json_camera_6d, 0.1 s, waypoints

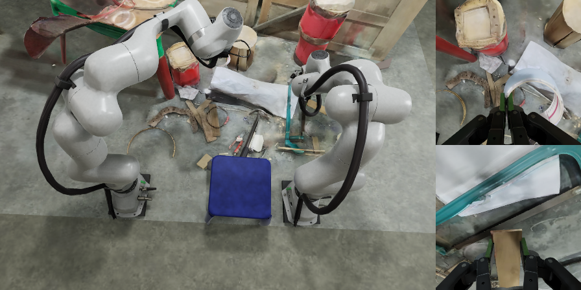R 479 -239 1366, 15 41 90, 57 -78 26, 43. L -27 -369 1097, -21 4 98, 94 -25 22, 6. Camera 1274, 2 -35 -94
{"right": {"position": [0.479, -0.239, 1.366], "rotation": [-0.805, -0.474, 0.356, 0.572, -0.778, 0.260], "gripper": 0.043}, "left": {"position": [-0.027, -0.369, 1.097], "rotation": [-0.256, -0.967, -0.014, 0.943, -0.253, 0.218], "gripper": 0.006}}

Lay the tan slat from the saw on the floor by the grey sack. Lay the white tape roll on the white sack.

{"right": {"position": [0.501, -0.260, 1.373], "rotation": [-0.766, -0.520, 0.378, 0.629, -0.729, 0.271], "gripper": 0.003}, "left": {"position": [0.003, -0.365, 1.132], "rotation": [-0.217, -0.976, 0.000, 0.959, -0.213, 0.188], "gripper": 0.000}}
